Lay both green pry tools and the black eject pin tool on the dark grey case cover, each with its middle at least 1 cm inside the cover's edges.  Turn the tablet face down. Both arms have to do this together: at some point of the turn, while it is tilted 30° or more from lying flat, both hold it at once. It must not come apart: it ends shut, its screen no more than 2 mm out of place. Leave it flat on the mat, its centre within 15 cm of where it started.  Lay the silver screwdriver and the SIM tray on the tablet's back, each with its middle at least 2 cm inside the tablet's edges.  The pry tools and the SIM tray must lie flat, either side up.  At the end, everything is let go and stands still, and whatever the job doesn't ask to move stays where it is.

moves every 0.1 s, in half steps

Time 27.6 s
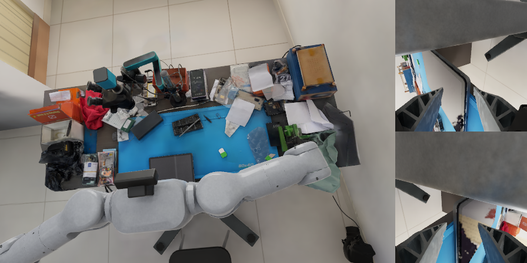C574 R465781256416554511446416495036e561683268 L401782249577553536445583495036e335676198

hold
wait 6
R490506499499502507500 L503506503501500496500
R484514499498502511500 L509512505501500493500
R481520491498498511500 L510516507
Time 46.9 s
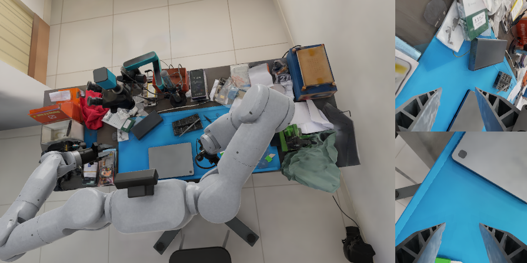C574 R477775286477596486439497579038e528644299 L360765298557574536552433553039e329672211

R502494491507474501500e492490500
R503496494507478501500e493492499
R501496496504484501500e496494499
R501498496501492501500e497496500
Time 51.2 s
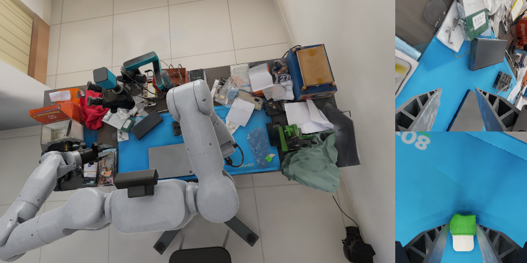C574 R497786291500600500411500454028e478648309 L360765298557574536552433553039e329672211

R501482499
R497482503
R493478505
R488472508
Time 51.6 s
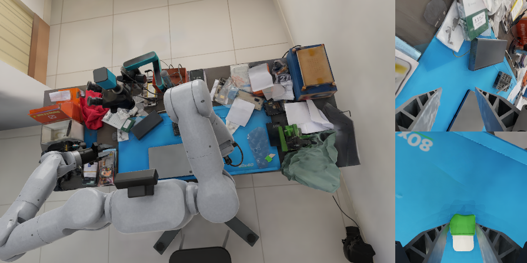C574 R496782292500600500411500454028e477643307 L360765298557574536552433553039e329672211

R488472508
R492478506e511470485
R497488503e514484494
R499496501
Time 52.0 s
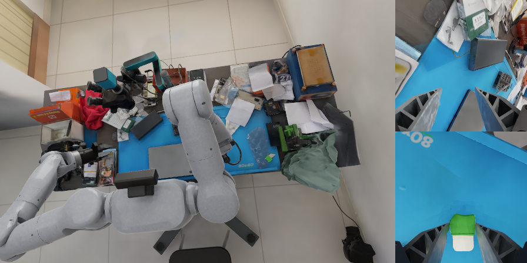C574 R494779293500600500411500454028e478639304 L360765298557574536552433553039e329672211

hold
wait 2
R490504520503500500490e503498500
R455510570508502500490e501498499
R401512626516506501490e496496496
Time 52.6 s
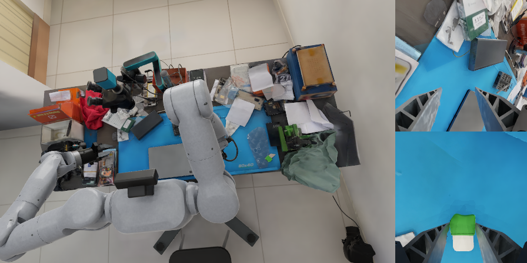C574 R489780301502600503410503456028e478639304 L360765298557574536552433553039e329672211

R346498655517510505490e491494495
R311476642515510511490e491494495
R317460609509508514490e491494495
R371464564505506513490e494496495
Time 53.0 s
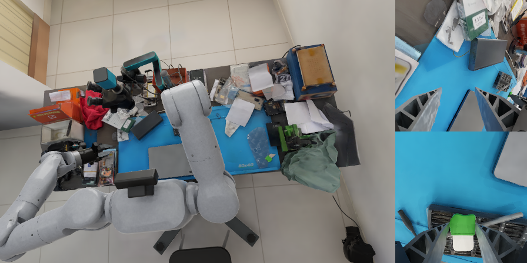C574 R459777324497599510407501462028e477638303 L360765298557574536552433553039e329672211

R442482528503502506490e497498497
R489496506
hold
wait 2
R496502502e500504503
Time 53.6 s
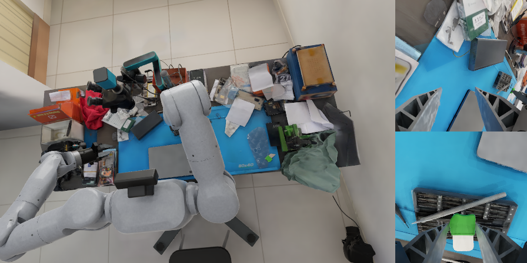C574 R452774327495599511407500463028e476638303 L360765298557574536552433553039e329672211

R476506508e498514509
R448512518501498499490e494528516
R423516525e491544522
R404518526e488556525
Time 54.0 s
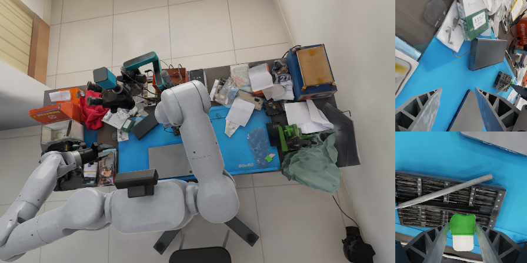C574 R442776332497599512407502463028e475644306 L360765298557574536552433553039e329672211

R391514525500502500490e486566525
R383510521499506501490e484574523
R385506517494508503490e484580521
R397502515493512502490e485582516
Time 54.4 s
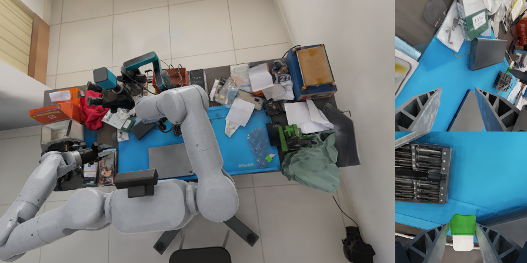C574 R421777337498599511406502467028e472658310 L360765298557574536552433553039e329672211

R414498514490516502490e486580512
R432498509487518502490e488574508
R452500508487518502490e490566505
R469502504487516499490e492556500
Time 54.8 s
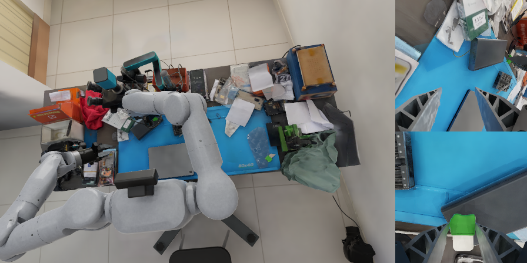C574 R409776340500600504403501478028e470671312 L360765298557574536552433553039e329672211

R483504501490512499490e493544499
R489504501493508502490e496526499
R496504499e499512499
hold
